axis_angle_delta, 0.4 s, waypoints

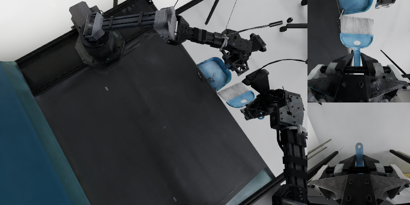R -482 -84 -49, -12 -1 -99, 0 100 -1, 22. L -380 124 82, -4 -2 -100, -100 7 4, 24. Camera 11 9 792, -10 -15 -98, -85 53 0

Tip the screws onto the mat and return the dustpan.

right position: 0.7 0.8 0.6; rotation: -0.03 0.04 -1.00 1.4; gripper: 0.0
left position: 1.6 -0.2 0.2; rotation: 0.02 0.08 -1.00 5.5; gripper: 0.0
